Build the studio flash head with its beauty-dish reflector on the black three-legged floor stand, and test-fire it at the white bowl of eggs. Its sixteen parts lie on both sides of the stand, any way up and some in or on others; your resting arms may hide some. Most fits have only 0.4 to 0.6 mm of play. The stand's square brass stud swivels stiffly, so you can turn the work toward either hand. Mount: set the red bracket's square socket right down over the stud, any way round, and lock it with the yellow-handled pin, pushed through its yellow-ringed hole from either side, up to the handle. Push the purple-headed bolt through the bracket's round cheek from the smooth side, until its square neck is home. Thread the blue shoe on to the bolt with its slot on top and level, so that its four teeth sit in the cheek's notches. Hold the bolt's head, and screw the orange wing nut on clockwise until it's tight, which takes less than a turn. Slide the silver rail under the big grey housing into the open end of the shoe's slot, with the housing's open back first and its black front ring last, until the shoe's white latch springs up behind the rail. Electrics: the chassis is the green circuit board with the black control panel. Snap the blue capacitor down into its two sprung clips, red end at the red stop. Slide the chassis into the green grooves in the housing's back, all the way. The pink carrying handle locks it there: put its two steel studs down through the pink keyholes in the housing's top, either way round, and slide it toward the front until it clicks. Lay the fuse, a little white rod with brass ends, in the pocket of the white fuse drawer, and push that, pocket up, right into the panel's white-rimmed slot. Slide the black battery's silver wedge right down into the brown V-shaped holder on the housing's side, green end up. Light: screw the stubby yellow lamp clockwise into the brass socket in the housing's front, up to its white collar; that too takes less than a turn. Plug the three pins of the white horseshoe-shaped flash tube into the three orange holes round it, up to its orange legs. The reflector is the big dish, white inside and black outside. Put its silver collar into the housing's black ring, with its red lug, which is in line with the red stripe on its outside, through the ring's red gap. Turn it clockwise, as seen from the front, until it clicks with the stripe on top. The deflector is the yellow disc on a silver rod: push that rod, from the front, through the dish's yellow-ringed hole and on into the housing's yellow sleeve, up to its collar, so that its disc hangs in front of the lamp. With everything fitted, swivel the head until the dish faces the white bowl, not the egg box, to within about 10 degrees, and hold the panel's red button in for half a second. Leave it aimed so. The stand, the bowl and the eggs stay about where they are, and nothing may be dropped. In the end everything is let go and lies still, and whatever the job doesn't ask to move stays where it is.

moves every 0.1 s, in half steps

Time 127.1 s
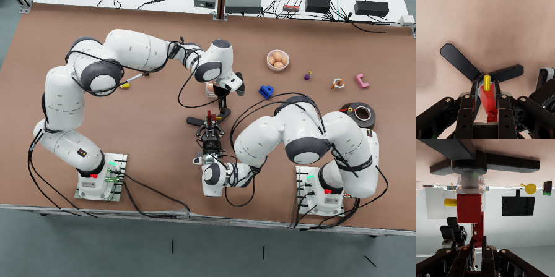C569 R503787385495498600400500495015e570689328 L519792394505595470506469405027e415676373

R512574498486500499490 L494500496
R512574498486500499490 L496502496
R512574498486500499490 L498504498
R512574498486500499490
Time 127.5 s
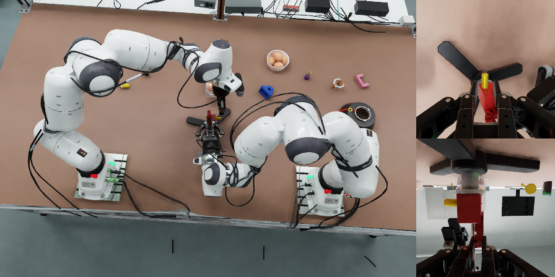C569 R503787385495498600400500495015e570689328 L518792393505595469507469405027e415675373

R512574498486500499490 L502502504
R512574498486500499490 L502500504
R512574498486500499490 L504500502
R512574498486500499490 L504500502
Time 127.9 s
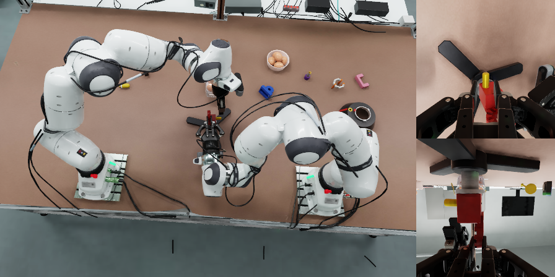C569 R503787385495498600400500495015e570689328 L518792394505595469507469405027e415675373

R512574500486500499490 L504500500
R512574498486500499490 L504500500
R512574498486500499490 L504500500
R512574500486500499490
R516566499488500498490
R520558501490502498490
R524550503492502498490
R528542505494504496490
R532534507496504496490
R536526507496504496490
R542518508498506496490
R546508510500506496490
R551500512502508496490
R555492514504508496490
R563494513504508496490
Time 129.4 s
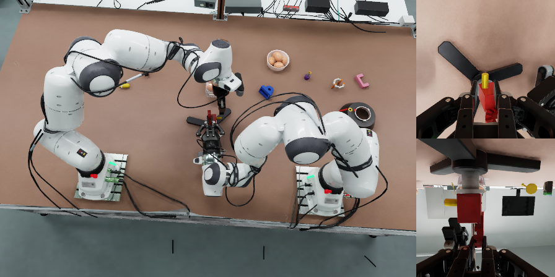C569 R504787386495498600400500495015e570689329 L518792394506595469506469405027e415675373

R573494513502508496490
R562506507498506498490
R554516502496504498490
R546524498492502500490
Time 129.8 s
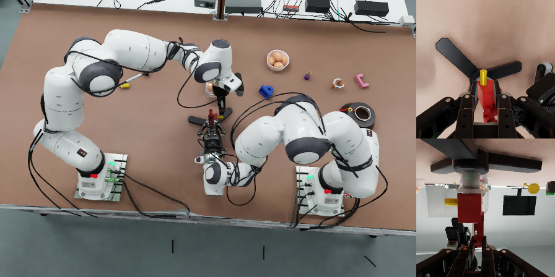C569 R506787386495497600400501495015e571689329 L518792394506595469506469405027e415675373

R544524498492502500490
R542530496490502500490
R538536494490500500490
R536540495488500500490
R534546493486500503490
R532552491486498503490
R530554491484498503490
R530554491484498503490
R530554491484498503490
R530554491484498503490
R530554491484498503490
R530554491484498503490
R530554491484498503490
R530554491484498503490
R530554491484498503490
R526546493488498502490
R520536493490498500490
R516528495492500500490
R510520498494500500490
R506510498496500500490
R500502500500500500490
R500502500500500500523
R500502500500500500523
R502502500500500500523
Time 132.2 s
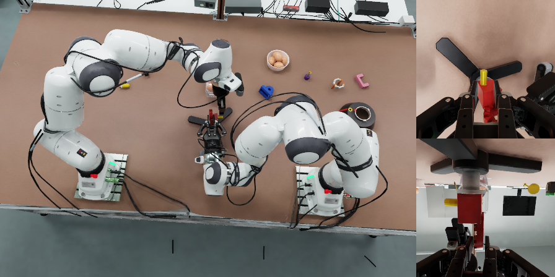C569 R506787387495497600400501495030e571689329 L518792394506595469506469405027e415675373

R502500500500500500514
R500498496
R500498494
R502498494
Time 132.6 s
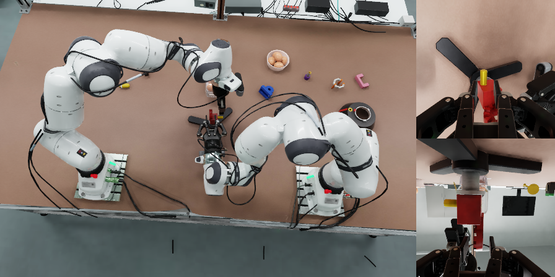C569 R505787387495497600400502495038e570689328 L518792394506595469506469405027e415675373

R502498498
R504498500
R506498502
R504500502
R504500500
R504500500
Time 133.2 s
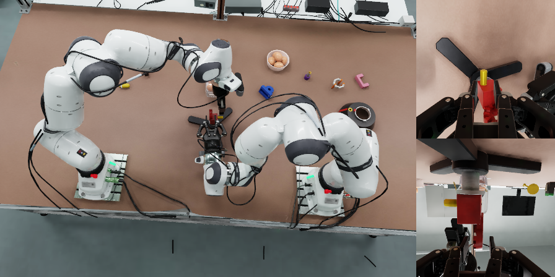C569 R505787387495497600400502495038e570689328 L518792394506595469506469405027e415675373

hold
hold
hold
R503500476 L500486500
R504500452498500502500 L500472500
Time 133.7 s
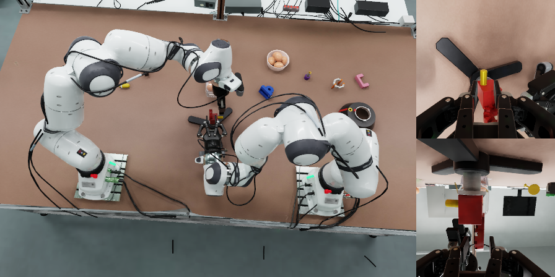C569 R506788386496497600400502496038e570689327 L518792394506595469506469405027e415675373

R507500432489500514513 L500460500
R513498419479500529513 L500450500
R525490429471500537512 L498446498
R536484444466502541500 L496448496
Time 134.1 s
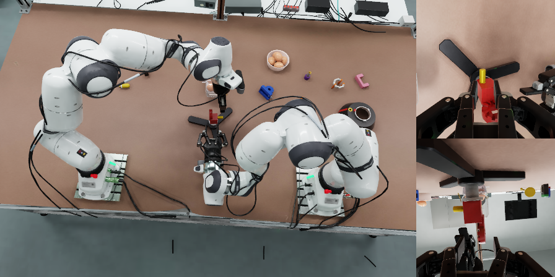C569 R507790375497507600401489498050e572686325 L519787394507595470507470405027e414673371

R555478468464502542500 L494452496
R571476485462504544500 L494456494
R588474504462506542500 L496468494
R599474516462506542500 L496476494
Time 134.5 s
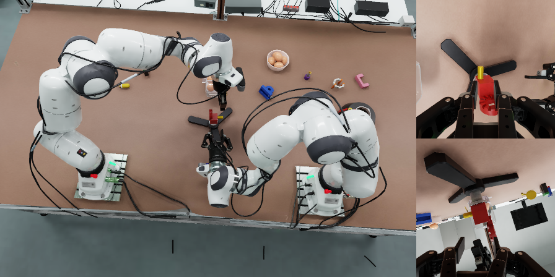C569 R513789371498525597405469506050e582676325 L519783394507595471507471405027e413671369

R609472526464508540500 L496484494
R615470533464510540500 L496488494
R595472526475508529500 L496488494
R595470528477508527500 L496488494
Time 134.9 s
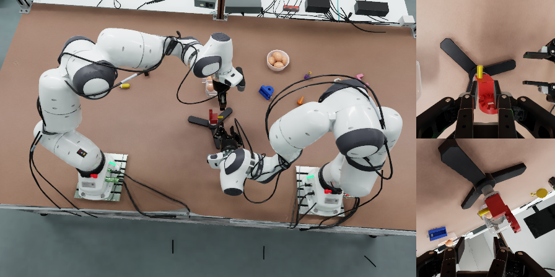C569 R525787376497542591412455518050e598664326 L519782394506595471507470405027e412671369

R597474530479510527500 L498488496
R589480528479508525500 L498492500
R596476538479510523500 L498496502
R600476546479512523500
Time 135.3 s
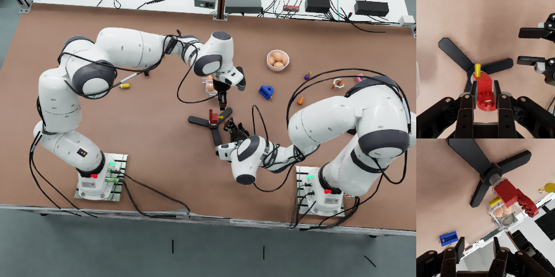C569 R535786380497552585419448529050e611658324 L518781394506595469506469405027e412671369

R602474548479514523500
R606474550479516525500
R606476550481516523500
R606478550481516523500 L502504498
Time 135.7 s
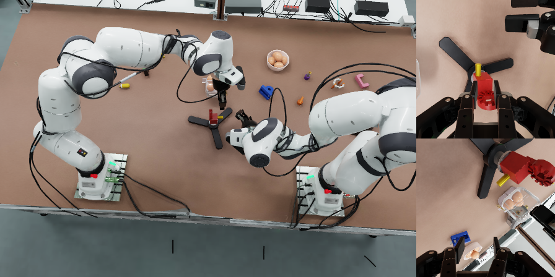C569 R547784388497562578429444542050e624654320 L518781394506595469507469405027e412671370

R606480550481516521500 L502504498
R604480552483514519500
R602480554483512517500 L500504500
R578482539490506510500 L500504500
